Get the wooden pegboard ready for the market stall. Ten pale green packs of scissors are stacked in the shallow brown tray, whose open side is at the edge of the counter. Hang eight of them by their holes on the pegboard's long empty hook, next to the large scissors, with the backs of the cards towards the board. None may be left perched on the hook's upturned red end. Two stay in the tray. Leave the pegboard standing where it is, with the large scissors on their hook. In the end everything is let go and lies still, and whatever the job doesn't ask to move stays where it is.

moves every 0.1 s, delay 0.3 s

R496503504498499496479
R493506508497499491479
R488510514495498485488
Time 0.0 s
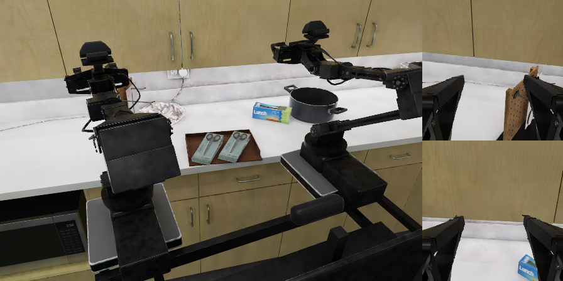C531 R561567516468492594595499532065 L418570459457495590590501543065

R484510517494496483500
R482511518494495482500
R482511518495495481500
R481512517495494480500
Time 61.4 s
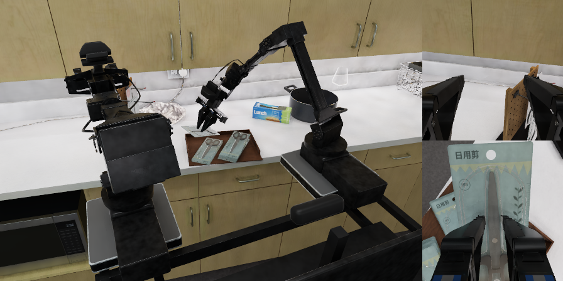C531 R489654521446582481432471567019 L418570459457496590590501543065

R490486499493510513500
R490487499492510513500
R489486500492510513500
R489488500492510513500
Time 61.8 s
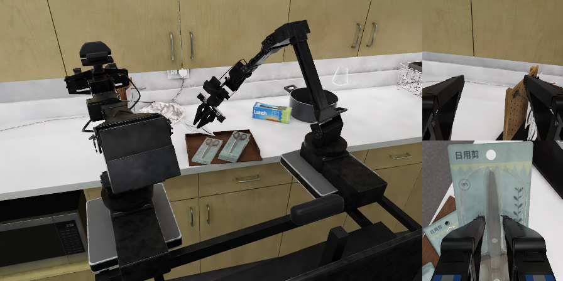C531 R484648520431570481445467577019 L418570459457496590590501543065

R489488501492511513500
R489489500492510513500
R488490500492510513500
R486491498492510513500
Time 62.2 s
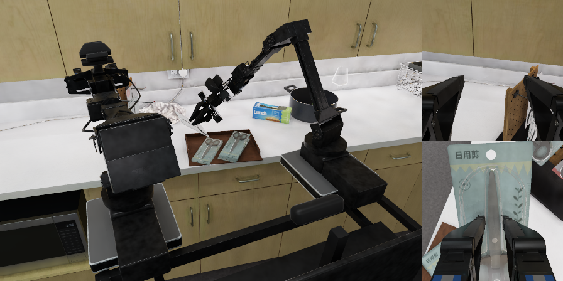C531 R480644518420557483459467585019 L418570459457496590590501543065

R486492497491509513500
R485494496491509513500
R487498497491509512500
R487502497491509512500
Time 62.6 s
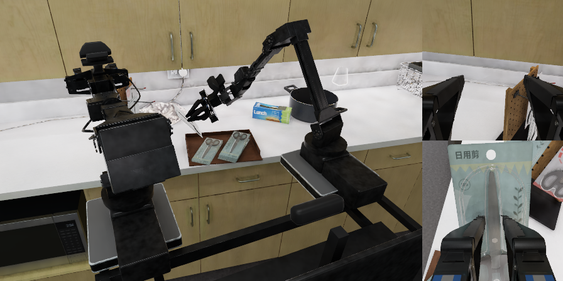C531 R477639518411545489472468591019 L418570459457496590590501543065

R487504496490509512500
R487505497490509512500
R487505498490509512500
R487506498491509512500
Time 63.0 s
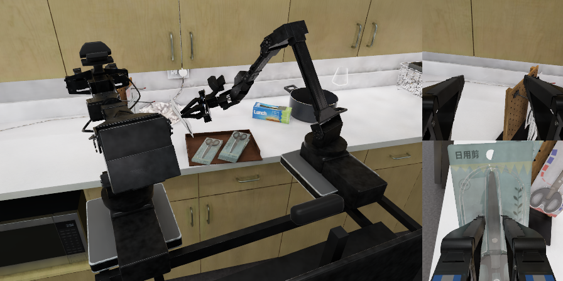C531 R471634517404527496488473595019 L418570459457496590590501543065

R488506499491509511500
R488507499491509511500
R488508500491509511500
R489509501491509512500
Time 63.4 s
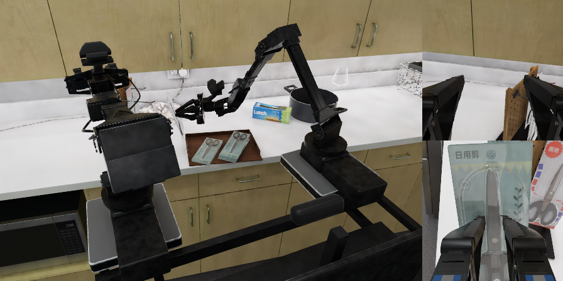C531 R465632516401512504501481598019 L418570459457496590590501543065

R489508501493508511500
R489507502494508510500
R490507504495507508500
R490507504495506507500
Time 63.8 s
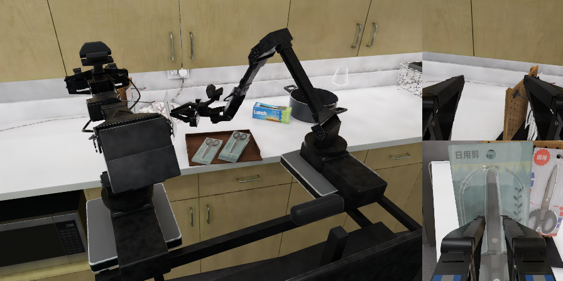C531 R462631516401500512512491599019 L418570459457496590590501543065

R488510505497503504500
R487512504
R490513503
R491513504
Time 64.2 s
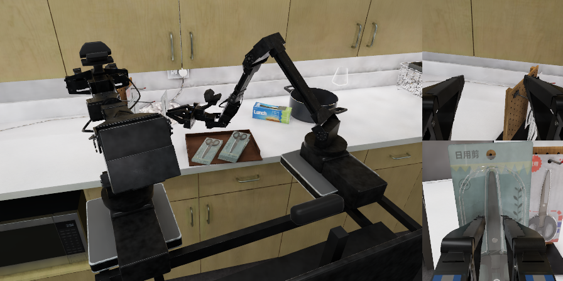C531 R458631516403490521521499598019 L418570459457496590590501543065

R492514504
R493513503
R492513502
R492512502
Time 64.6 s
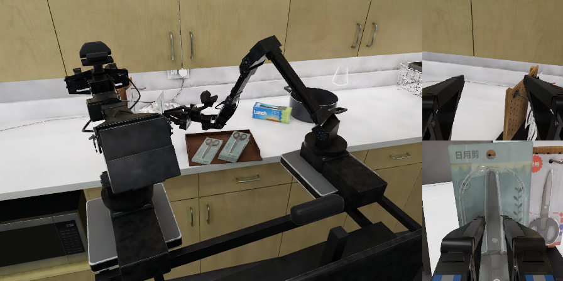C531 R454632517403489521521500598019 L418570459457496590590501543065

R493512502
R494511502
R494511502
R496510503
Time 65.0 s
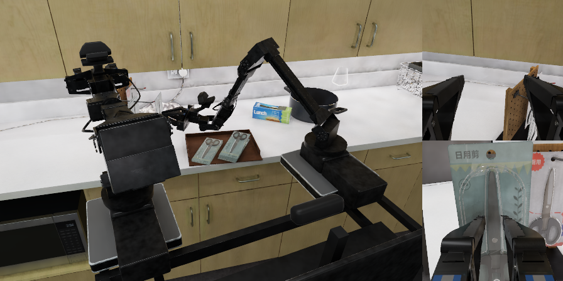C531 R452633517403489521521500598019 L418570459457496590590501543065

R497510501
R498509501
R499509502
R499509501
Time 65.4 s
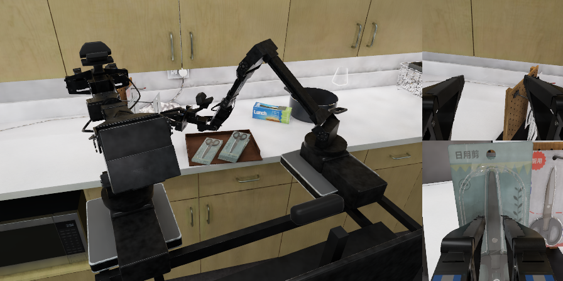C531 R450634518403489521521500598019 L418570459457496590590501543065

R499509501
R500506501
R500503501
hold
hold
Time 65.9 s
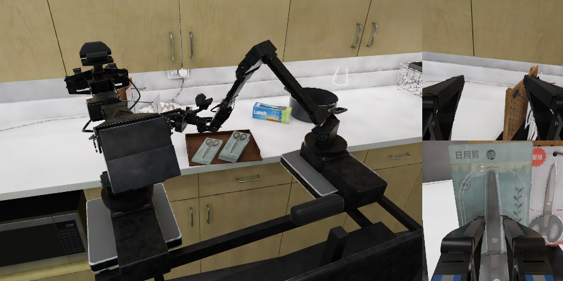C531 R450636518403490521522500598019 L418570459457496590590501543065

hold
R498501501
R496501502
R495503501
R494502501
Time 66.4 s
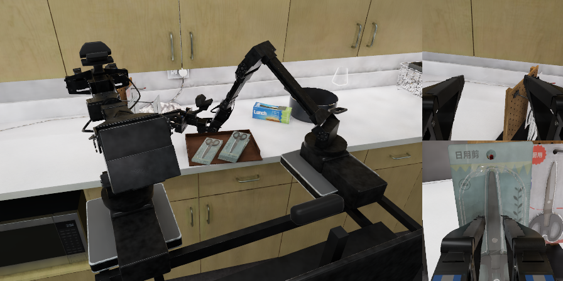C531 R450636518403490521522500598019 L418570459457496590590501543065

R493503501
R493503500
R495502500
R498501500
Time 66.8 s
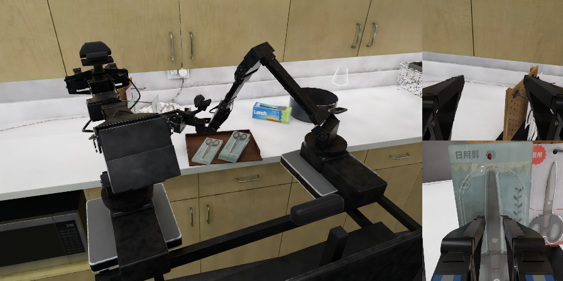C531 R448637519403489522522500598019 L418570459457496590590501543065

hold
hold
hold
R497503501
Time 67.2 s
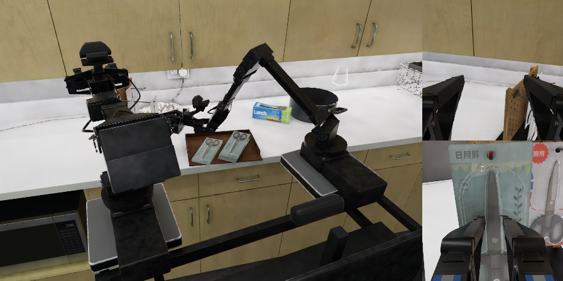C531 R447637519403489521521500598019 L418570459457496590590501543065

R494504501
R490503501
R488503500
R482501502
R477501503
R476499503
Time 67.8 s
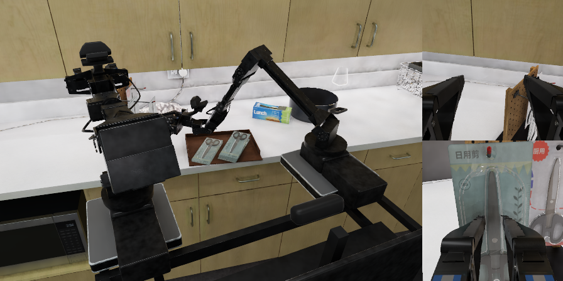C531 R445639519403490522522501598019 L418570459457496590590501543065

R478498503
R482498502
R489497502
R491498502
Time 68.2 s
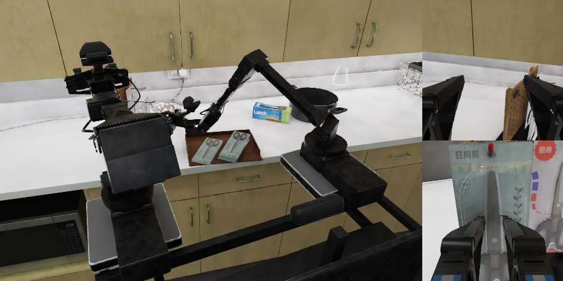C531 R438639520403490522522501598019 L418570459457496590590501543065

R491498502
R490498502
R490498501
R490498500
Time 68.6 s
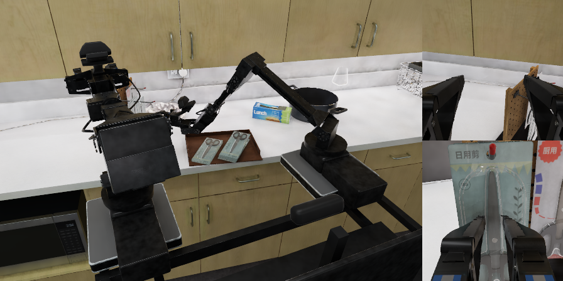C531 R433639521403490522522501598019 L418570459457496590590501543065

R491498501
R494498500
R496498500
R498498500
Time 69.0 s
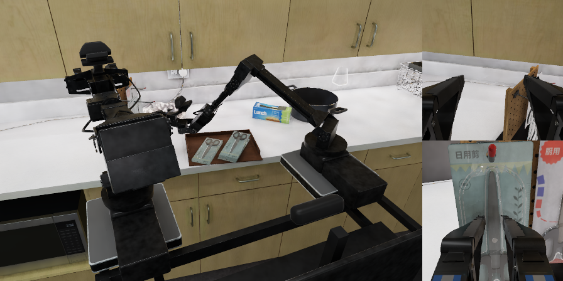C531 R430639522403490522522501598019 L418570459457496590590501543065

R499498500
R499498499
R499497500
hold
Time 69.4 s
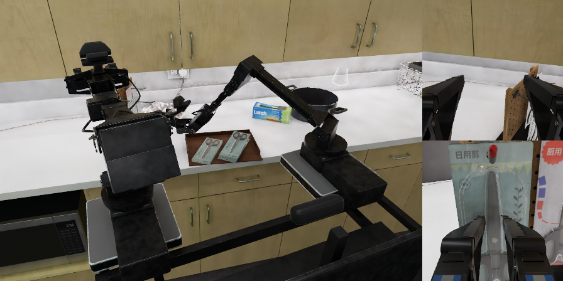C531 R429639522403490522522500598019 L418570459457496590590501543065

R500500500501500500514
R499500499501500500514
R508501498501500500510
R517501497
R531503497502499497500
R540498499504497496500
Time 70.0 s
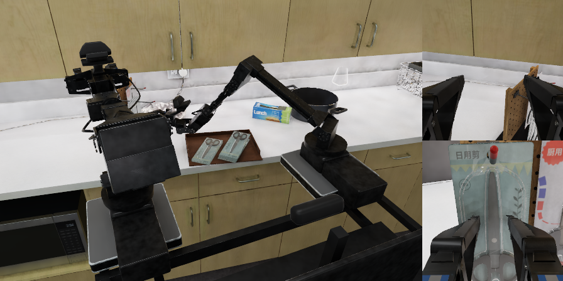C531 R429639522403490522522501598030 L418570459457496590590501543065

R539492504505497496500
R536494505506495492500
R534497502508491488500
R534499501510489485500
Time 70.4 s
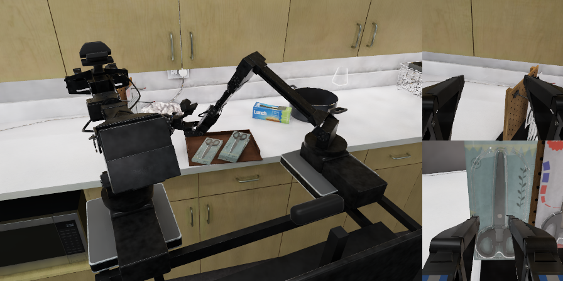C531 R438643518402494518518499598031 L418570459457496590590501543065

R535502503511489484500
R535503504510489484500
R535506502510489483500
R535507502510489483500
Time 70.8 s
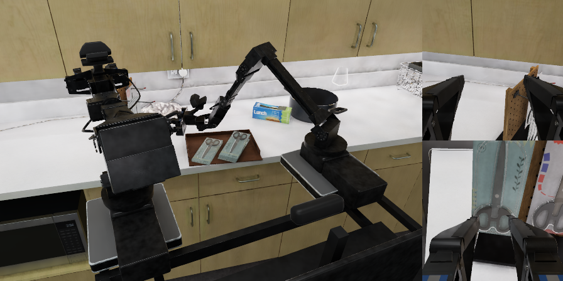C531 R449644519400507507506487599031 L418570459457496590590501543065

R535507503510489483500
R534509503509489484500
R534510504509489484500
R533511503509489483500
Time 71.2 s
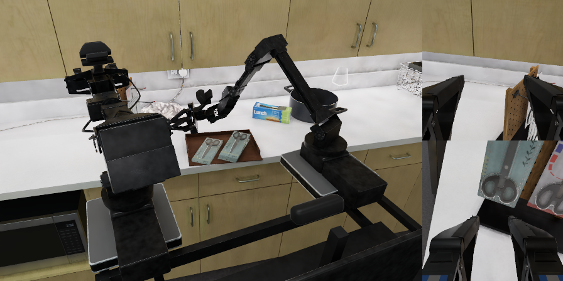C531 R460647519404527495488476596031 L418570459457496590590501543065

R533511504510489483500
R531511505510489483500
R530511505510489484500
R528510507511489484500
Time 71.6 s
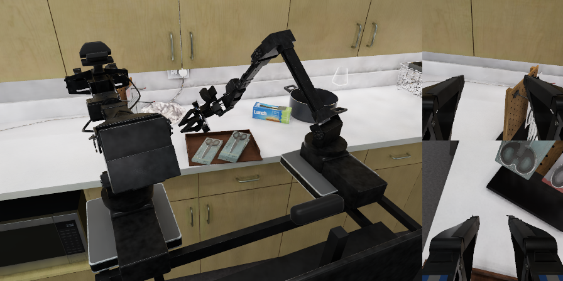C531 R470652520412546485469470590031 L418570459457496590590501543065

R526510508511489484500
R525510509511489484500
R524510509511489484500
R523510509511489484500
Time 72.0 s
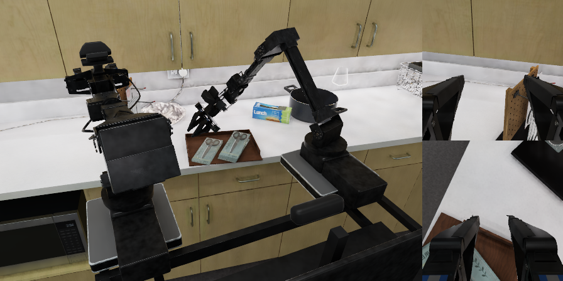C531 R480658520427565479450469581031 L418570459457496590590501543065

R521510509511489485500
R519511509511489485500
R516513506511488484500
R514515504511488484500
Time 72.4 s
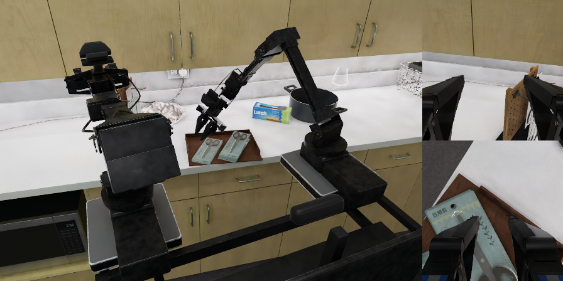C531 R488664521444580478434472569031 L418570459457496590590501543065

R513518503510488484500
R508515501506492489500
R508514502505493489500
R508515502506493489500
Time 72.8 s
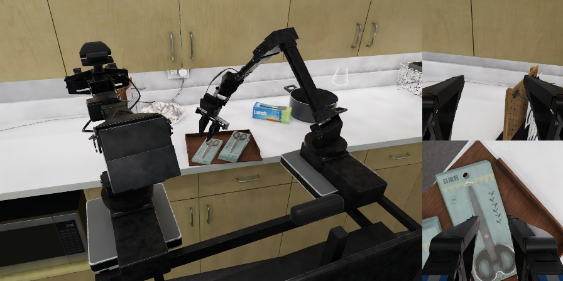C531 R493667524463591483420478556031 L418570459457496590590501543065

R508515500505492489500
R506513499505493490500
R505512499504494491500
R504512500504494492500
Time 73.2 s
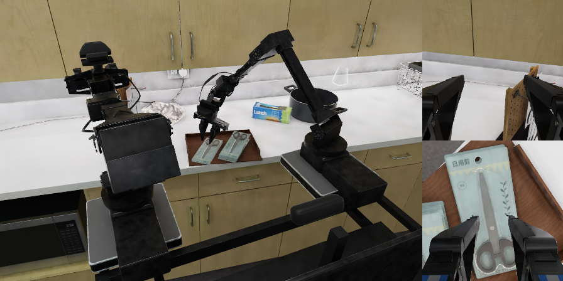C531 R495672525476596488413485547031 L418570459457496590590501543065

R504509500502496494500
R503509500502497495500
R503509501502497495500
R503508499501498497500
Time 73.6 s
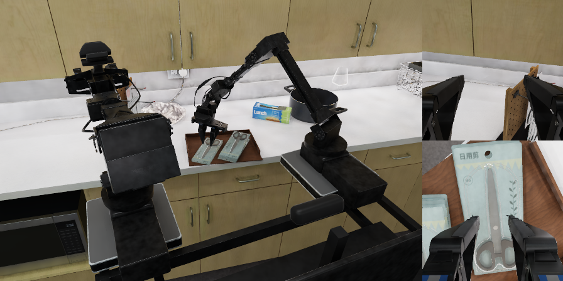C531 R496675525486599491409491540031 L418570459457496590590501543065

R502506499
R502504499
R503504499
R503504499
